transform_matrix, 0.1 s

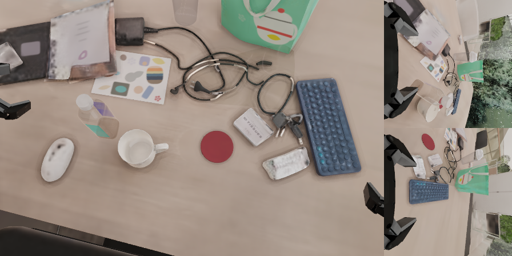R 352 -429 182, 74 33 -59, 37 -93 -5, 107. L 352 391 172, 66 -57 -49, -64 -77 5, 107. Camera 159 -61 810, 29 8 -95, 27 -96 0
right matrix: 0.562 0.372 0.739 0.352 0.185 -0.927 0.326 -0.429 0.806 -0.046 -0.590 0.182; gripper: 0.107
left matrix: 0.407 -0.636 0.656 0.352 -0.279 -0.770 -0.574 0.391 0.870 0.050 -0.491 0.172; gripper: 0.107

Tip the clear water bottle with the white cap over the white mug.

left matrix: 0.365 -0.707 0.606 0.348 -0.292 -0.705 -0.646 0.381 0.884 0.059 -0.464 0.163
